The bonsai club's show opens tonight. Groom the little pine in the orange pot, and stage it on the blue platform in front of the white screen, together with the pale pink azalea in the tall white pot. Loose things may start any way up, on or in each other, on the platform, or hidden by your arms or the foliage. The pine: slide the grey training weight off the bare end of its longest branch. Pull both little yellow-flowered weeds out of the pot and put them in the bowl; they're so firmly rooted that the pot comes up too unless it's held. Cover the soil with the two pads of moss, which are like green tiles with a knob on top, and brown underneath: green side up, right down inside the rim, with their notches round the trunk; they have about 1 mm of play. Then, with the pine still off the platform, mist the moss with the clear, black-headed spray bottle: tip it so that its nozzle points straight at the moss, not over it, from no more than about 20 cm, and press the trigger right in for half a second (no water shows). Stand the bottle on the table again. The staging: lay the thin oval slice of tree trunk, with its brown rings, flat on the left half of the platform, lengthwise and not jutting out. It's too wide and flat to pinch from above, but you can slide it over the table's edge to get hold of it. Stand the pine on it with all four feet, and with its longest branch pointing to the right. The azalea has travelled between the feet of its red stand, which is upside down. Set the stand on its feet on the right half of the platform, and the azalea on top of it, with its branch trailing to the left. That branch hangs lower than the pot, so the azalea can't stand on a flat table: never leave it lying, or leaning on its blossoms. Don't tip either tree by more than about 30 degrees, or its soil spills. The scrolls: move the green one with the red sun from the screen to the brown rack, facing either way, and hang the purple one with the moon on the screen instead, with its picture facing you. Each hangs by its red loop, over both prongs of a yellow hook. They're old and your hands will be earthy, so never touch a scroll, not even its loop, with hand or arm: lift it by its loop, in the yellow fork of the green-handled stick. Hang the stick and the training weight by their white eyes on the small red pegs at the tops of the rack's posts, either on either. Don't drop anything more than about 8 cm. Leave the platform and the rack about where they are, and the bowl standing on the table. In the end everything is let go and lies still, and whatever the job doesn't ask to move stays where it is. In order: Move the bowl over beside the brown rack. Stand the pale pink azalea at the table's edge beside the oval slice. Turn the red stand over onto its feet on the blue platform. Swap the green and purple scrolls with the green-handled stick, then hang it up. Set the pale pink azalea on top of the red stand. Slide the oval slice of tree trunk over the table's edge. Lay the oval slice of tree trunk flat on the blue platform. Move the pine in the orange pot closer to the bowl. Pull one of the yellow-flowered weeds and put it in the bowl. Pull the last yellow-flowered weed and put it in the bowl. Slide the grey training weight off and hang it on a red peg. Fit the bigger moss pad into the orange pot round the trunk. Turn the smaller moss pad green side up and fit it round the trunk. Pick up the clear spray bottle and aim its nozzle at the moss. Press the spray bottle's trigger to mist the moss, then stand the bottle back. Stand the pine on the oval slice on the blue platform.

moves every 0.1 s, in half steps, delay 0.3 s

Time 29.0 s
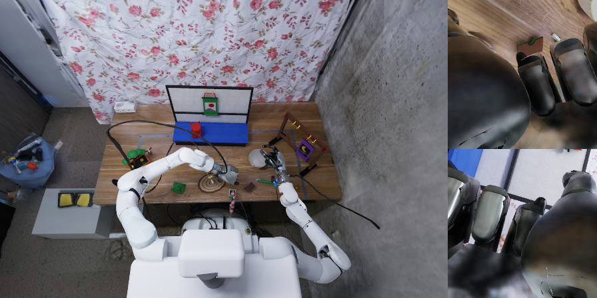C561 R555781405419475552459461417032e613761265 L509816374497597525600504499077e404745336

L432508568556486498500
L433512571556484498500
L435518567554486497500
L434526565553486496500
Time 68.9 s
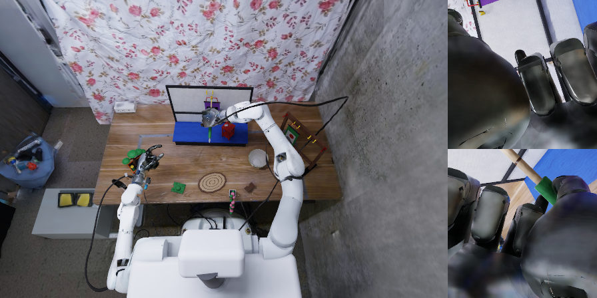C561 R484764436502588548600502493013e569722351 L420781399587477544471547583071e399782252

R504498505
R504498505
R502498504
R502498504
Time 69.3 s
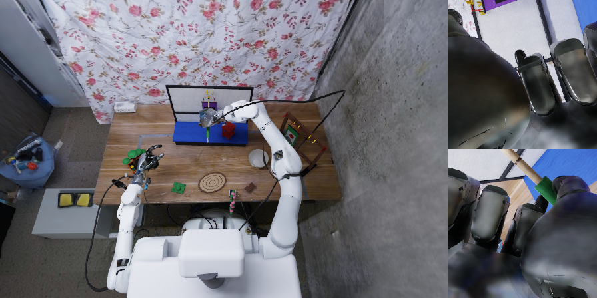C561 R481766437502588548600500494013e566720352 L420781399587477544471547583071e399782252

R502498504
hold
hold
hold
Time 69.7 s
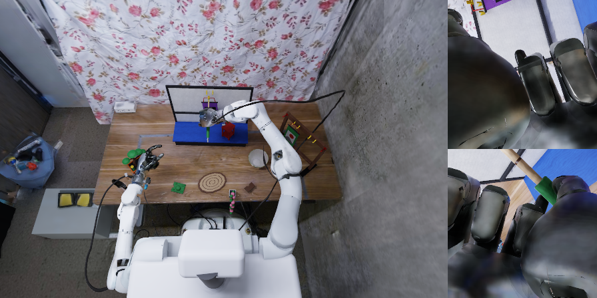C561 R481766437502588548600500494013e566720352 L420781399587477544471547583071e399782252

hold
hold
hold
hold
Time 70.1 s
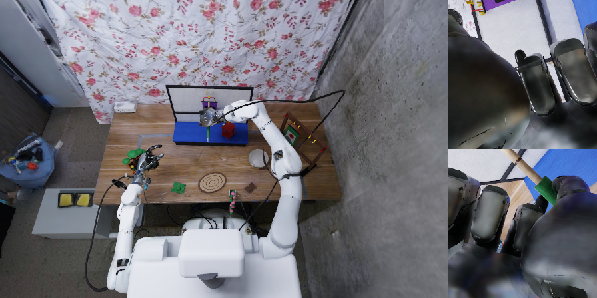C561 R482766438503588548600500494013e566719352 L420781399587477544471547583071e399782252

hold
hold
hold
hold
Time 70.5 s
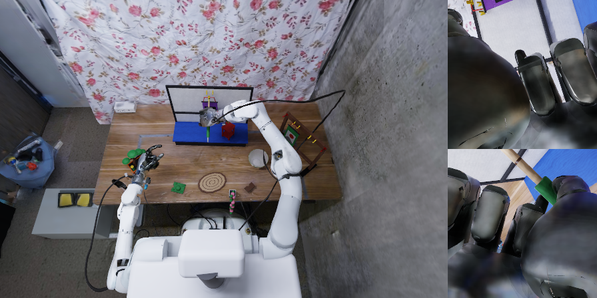C561 R482766438503588548600500494013e565719352 L420781399587477544471547583071e399782252

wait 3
R501500510
R500500522
R500500526
R498498525
R499500523
R498502518
R498502513e490482501
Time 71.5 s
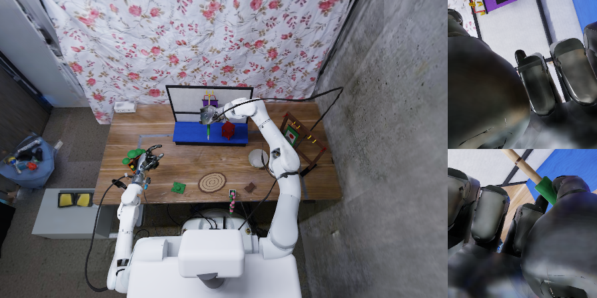C561 R482766442502588548600501494013e562716353 L420781399587477544471547583071e399782252

R498502513e490484501
R501508513
R499514509
R498520503
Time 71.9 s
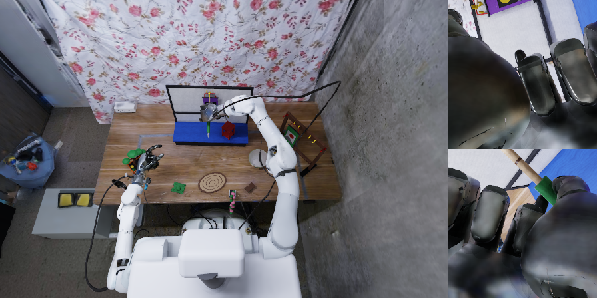C561 R482766445502588548600501494013e559713353 L420781399587477544471547583071e399782252

R497522501
R497530498
R497538498
R497530475
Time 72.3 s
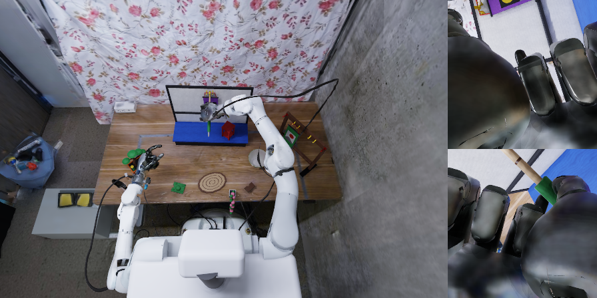C561 R482768448503588548600501493013e557713353 L420781399587477544471547583071e399782252

R498520451e566538490
R494510439e568538487
R495508442
R495506463
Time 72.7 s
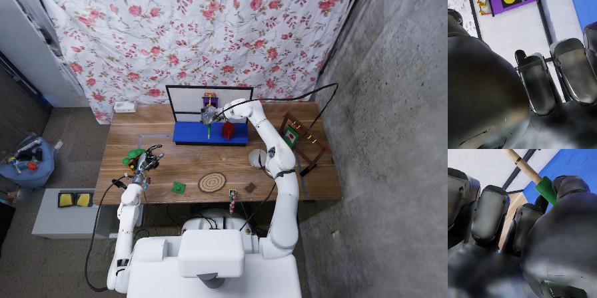C561 R482773445504588548600500493013e560717353 L420781399587477544471547583071e399782252

R494502484
R498500496
R498502496
R498504496
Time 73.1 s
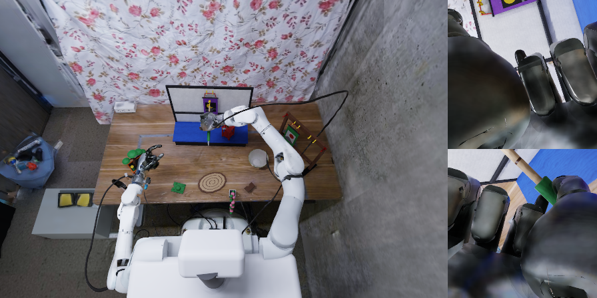C561 R482774437503588548600500494013e569722351 L420781399587477544471547583071e399782252

R498502496
hold
hold
hold
hold
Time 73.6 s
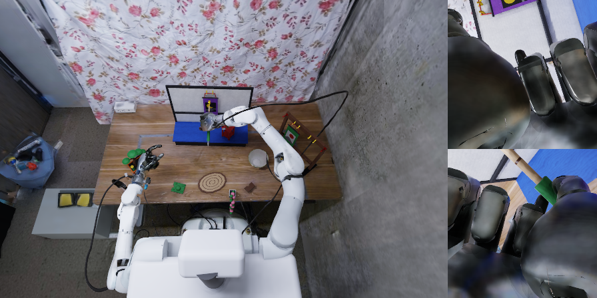C561 R482774436503588548600500494013e570723351 L420781399587477544471547583071e399782252

R518504495497506508490
R534506489494512517490
R566514479485522531490
R585514469480528542490
R604520468477534547490
R609522464475538550490
R611524462473538549490
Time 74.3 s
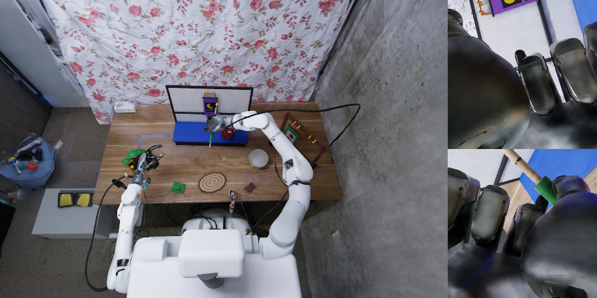C561 R488774434495590543598513485013e579729347 L420781399587477544471547583071e399782252

R610526459473536549490
R609526461475536550490
R610528459473538549490
R611530458473538549490
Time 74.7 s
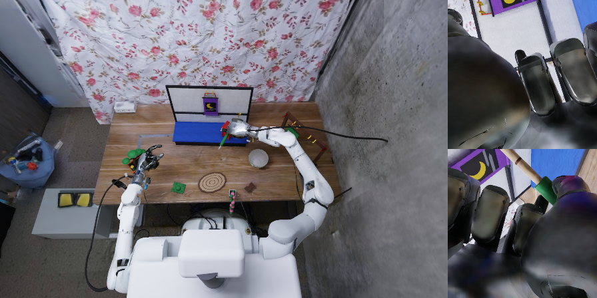C561 R511777426468590530577543453013e603742324 L420781399587477544471547583071e399782252

R609530457473536549490
R609534457471536548490
R609534457471536548490e526474424
R608536455471536548490e518470435
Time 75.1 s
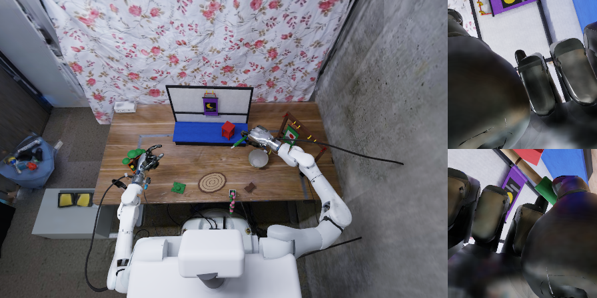C561 R533779419442577526541556428013e616742303 L420781399587477544471547583071e399782252

R608532455473536549490
R608532455471536548490
R606532454471536548490
R612524456472538551490
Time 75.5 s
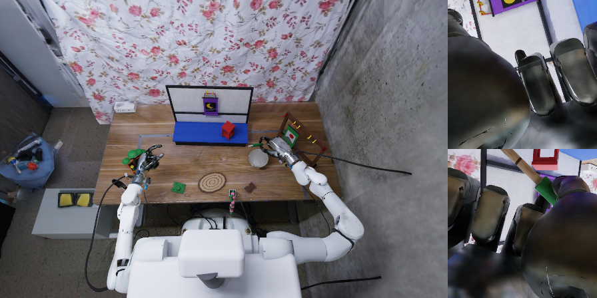C561 R555782411424556531499548412013e621736288 L420781399587477544471547583071e399782252

R620524454471540555490e503514418
R619526453471540555490e498538396
R619524453472540554490
R610512459475538550490
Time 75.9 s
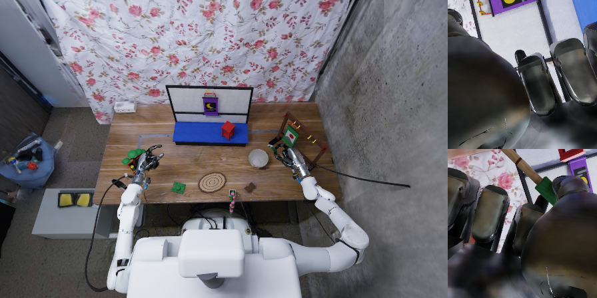C561 R575786404416535542464524410013e622734276 L420781399587477544471547583071e399782252

R606510462475538550490e486518408
R599512462477534547490e485514416
R595506464479534546490
R573502476485526533490
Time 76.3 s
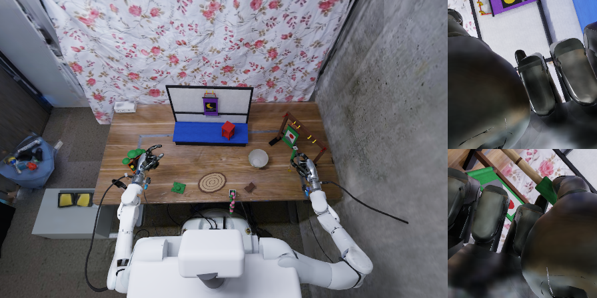C561 R599791395422513561438486423013e621739258 L420781399587477544471547583071e399782252

R548502481489516521490
R523500491495508511490
R509498497
hold
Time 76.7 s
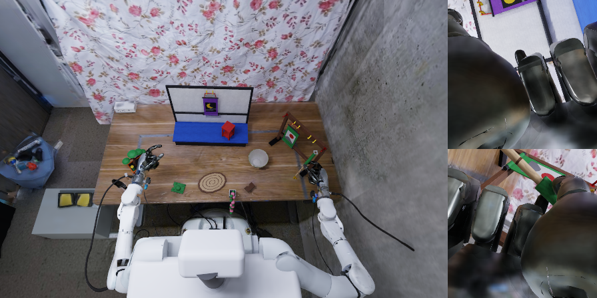C561 R616793389434502575432458441013e619740246 L420781399587477544471547583071e399782252

hold
R506502502500498500490
R511502505
R518502509
R514500511
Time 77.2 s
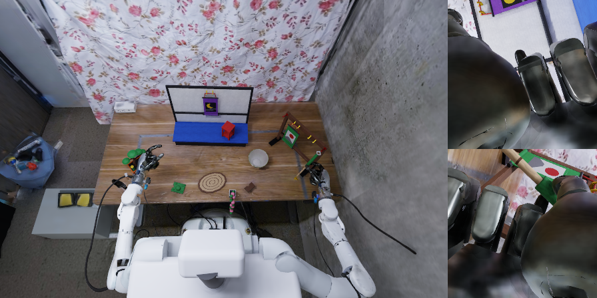C561 R617793388435501576432455442013e619739245 L420781399587477544471547583071e399782252

R514500511
R514500511
R514500511
R512500510
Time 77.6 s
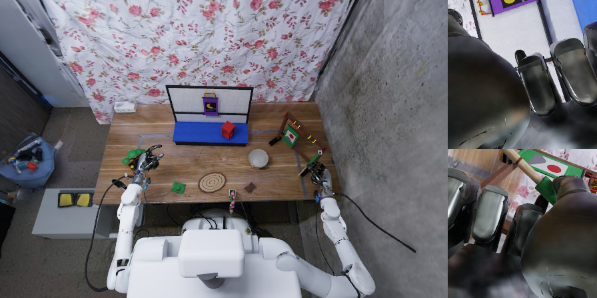C561 R620794390435501576432455442013e619740247 L420781399587477544471547583071e399782252

R512502510
R512504510
R512506510
R512508510
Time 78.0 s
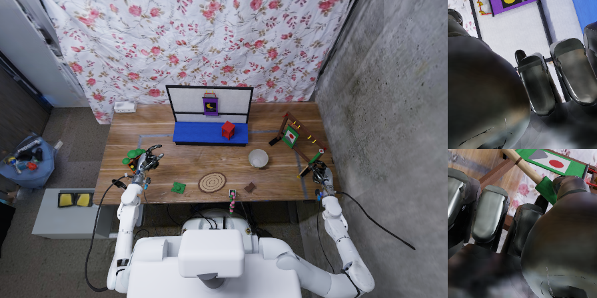C561 R622794392435501576432455442013e619741249 L420781399587477544471547583071e399782252

R508506505
R503502502
hold
hold
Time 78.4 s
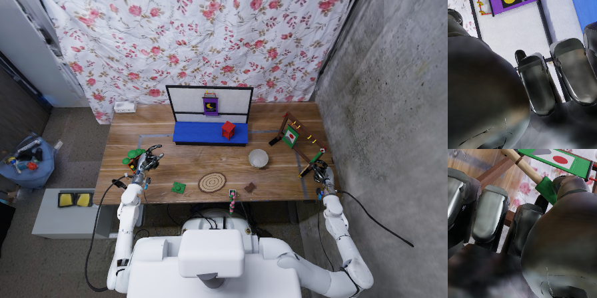C561 R624795393435501576432455442013e619741251 L420781399587477544471547583071e399782252

R502498501500500500528
R502498501500500500528
R502500501500500500519
hold
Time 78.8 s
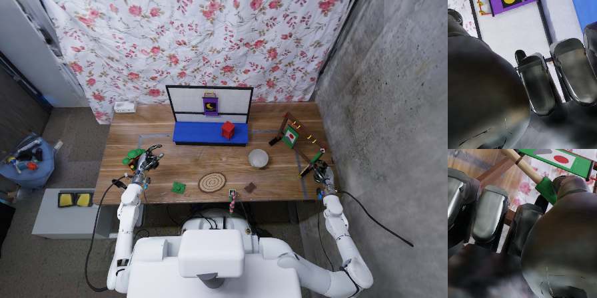C561 R624795394435501576432455442015e619742251 L420781399587477544471547583071e399782252

hold
hold
hold
hold
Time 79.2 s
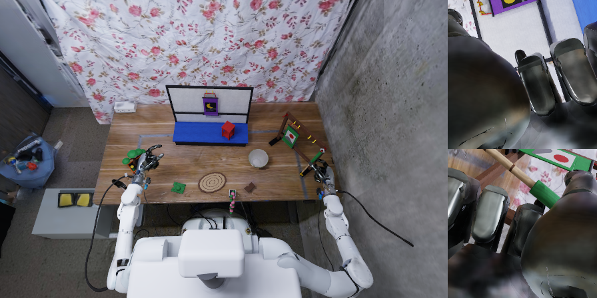C561 R625795394435501576432455442036e619742251 L420781399587477544471547583071e399782252

hold
R516500479
R534500458
R552502446
R555502445
R533500467
R515500488
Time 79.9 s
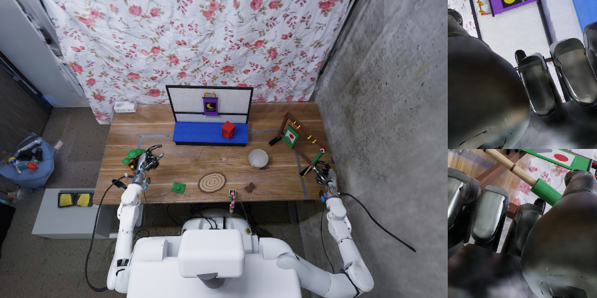C561 R628795389434501575433454441036e619741248 L420781399587477544471547583071e399782252

hold
hold
hold
hold
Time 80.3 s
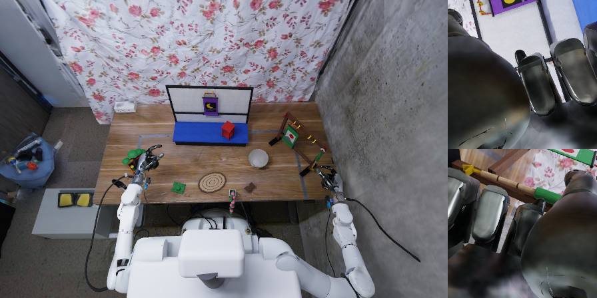C561 R634795384435501576432454442036e618741245 L420781399587477544471547583071e399782252

hold
hold
hold
hold
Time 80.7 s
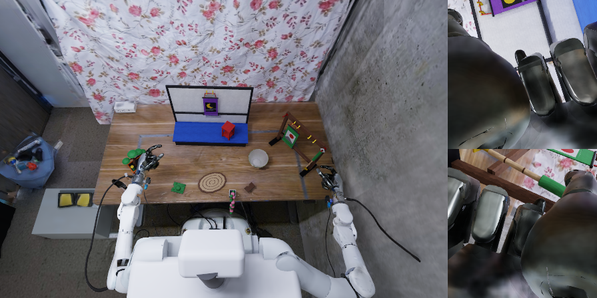C561 R634795384435501576432455442036e618741245 L420781399587477544471547583071e399782252

hold
hold
hold
hold
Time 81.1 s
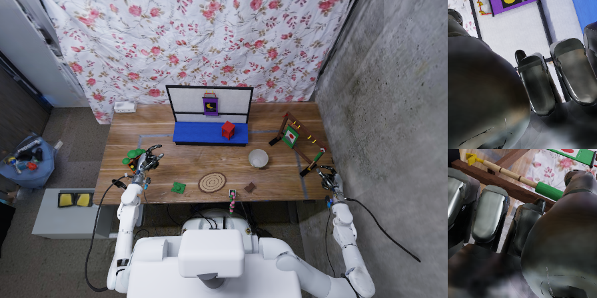C561 R634795383435501576432455442036e618741244 L420781399587477544471547583071e399782252

hold
hold
hold
hold
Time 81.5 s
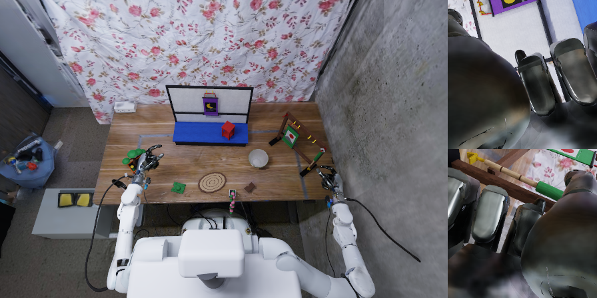C561 R634795383435501576432455442036e618741244 L420781399587477544471547583071e399782252

hold
hold
hold
hold
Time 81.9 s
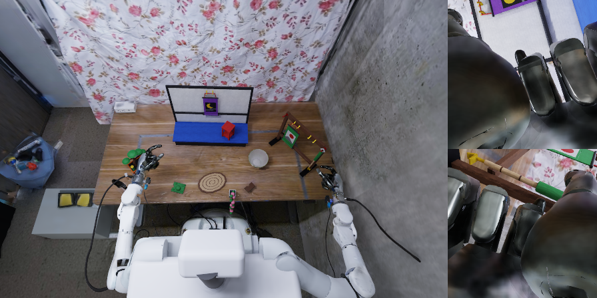C561 R634795383435501576432455442036e618741244 L420781399587477544471547583071e399782252

hold
hold
hold
hold
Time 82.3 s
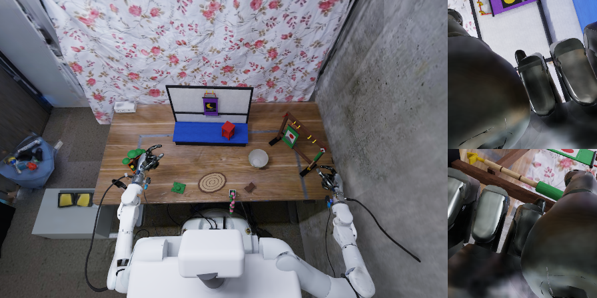C561 R634795383435501576432455442036e618741244 L420781399587477544471547583071e399782252

hold
hold
hold
hold
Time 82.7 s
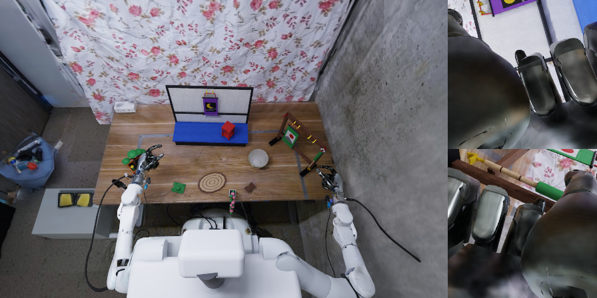C561 R634795383435501576432455442036e618741244 L420781399587477544471547583071e399782252

hold
hold
hold
hold
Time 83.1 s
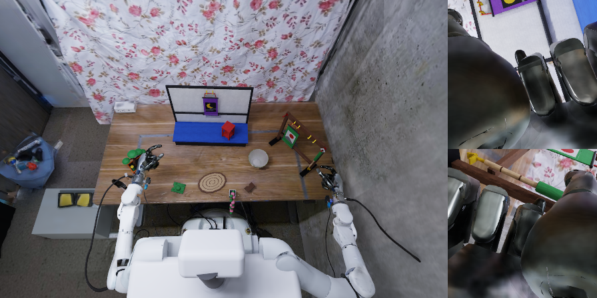C561 R634795383435501576432455442036e618741244 L420781399587477544471547583071e399782252

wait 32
R481496497506496494525
R461492491510492488525
R424490489518484476511
R399484487525478466500
R381484492528472461500
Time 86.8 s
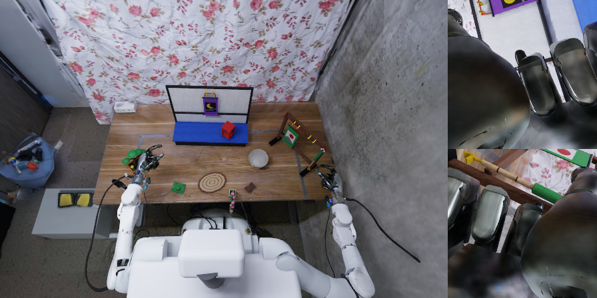C561 R631794383433501574432459440054e618741244 L420781399587477544471547583071e399782252

R375484498529468459500
R378488504527464458500
R381494506527462458500e497534538
R389504506524460459500e496536547
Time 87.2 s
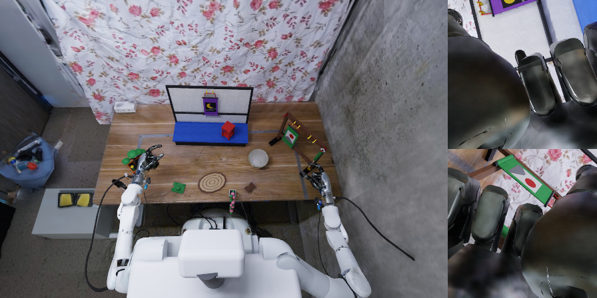C561 R613791381424507565435484426059e617744244 L420781399587477544471547583071e399782252

R394508505523460460500
R402518503522458459500
R405524500519456460500
R411530497518456462500
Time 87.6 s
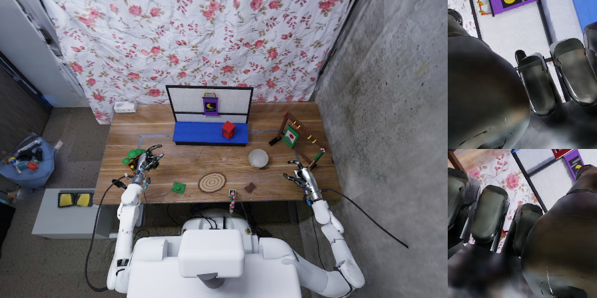C561 R588791380413522544459517410059e616750251 L420781399587477544471547583071e399782252

R413532494516454460500
R419536493515454459500
R420534491515452459500
R424534489513452461500
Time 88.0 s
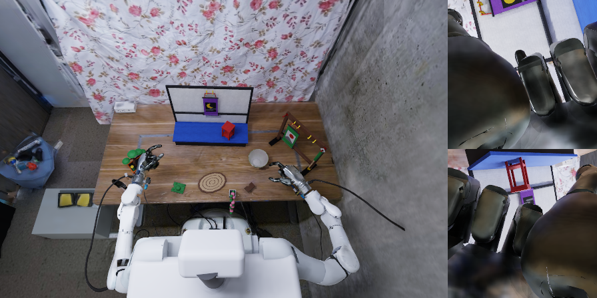C561 R565798378413547516503537407059e617754265 L420781399587477544471547583071e399782252

R424532489512452460500
R425532487510452459500
R426530485509450461500
R426530485509450461500
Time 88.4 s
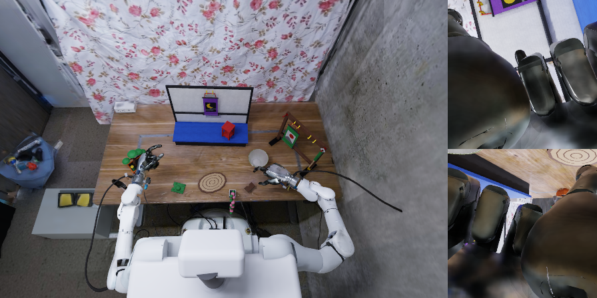C561 R549807374430571493545538419059e616755280 L420781399587477544471547583071e399782252

R426528485508450462500
R427526484506450461500
R427528484505450460500
R432524484505452463500
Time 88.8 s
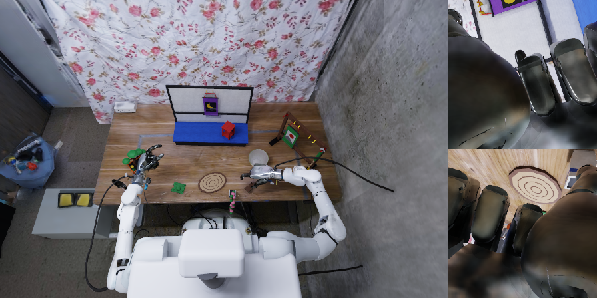C561 R535816369459588477579522443059e612756296 L420781399587477544471547583071e399782252

R439522484503456466500e446482598
R454516489502468475500e458478575
R469514492501476479500
R487508498500488488500
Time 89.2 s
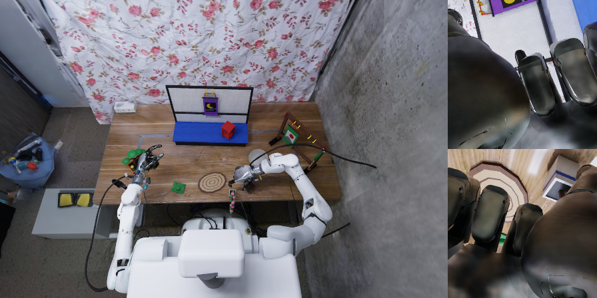C561 R522823365495596471596497474059e602757314 L420781399587477544471547583071e399782252

R494500501
R505500503
R503500502
hold
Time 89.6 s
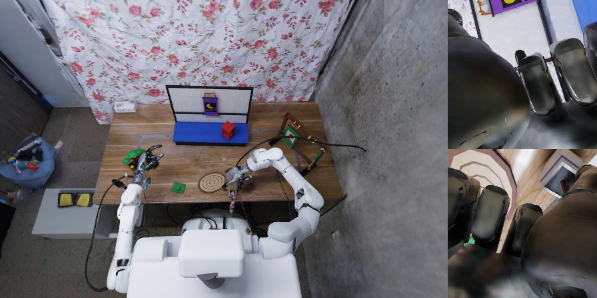C561 R516825363509596472598487488059e596755324 L420781399587477544471547583071e399782252

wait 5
R502514497
R503526492
R502534487
R498532484
R499530487e504502493
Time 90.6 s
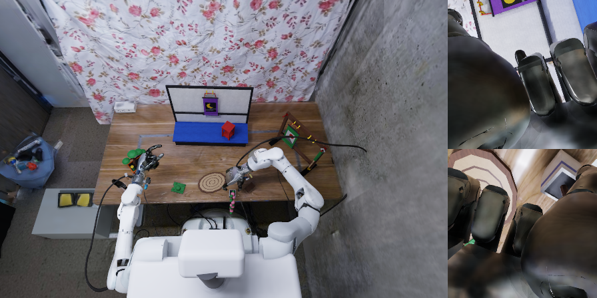C561 R517827364510596473598486487059e596755324 L420781399587477544471547583071e399782252

R499528487e505498496
R503518495
R499506497
hold
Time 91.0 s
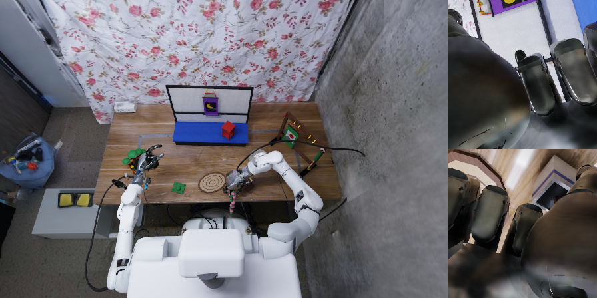C561 R517832362509596472598487488059e596757322 L420781399587477544471547583071e399782252

hold
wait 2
R498500499499500502461
R498500499499500502461
R500502500500500500488
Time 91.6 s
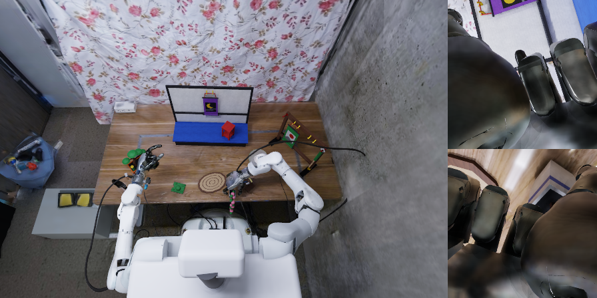C561 R518834361510596473598486488059e596757322 L420781399587477544471547583071e399782252

R498500499500500500489
R498500499500500500489
R500500500500500500489
hold
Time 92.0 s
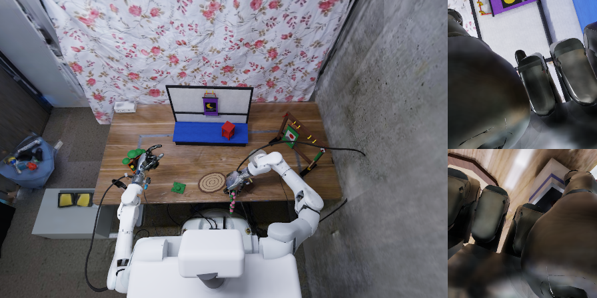C561 R518834361509596472598487487036e597757322 L420781399587477544471547583071e399782252

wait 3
R500478500500502500490
R501454503
R502422530502522501490
R503404554503540499490
R500406577503548499490
R489410591502550501490
R486418603502550501490
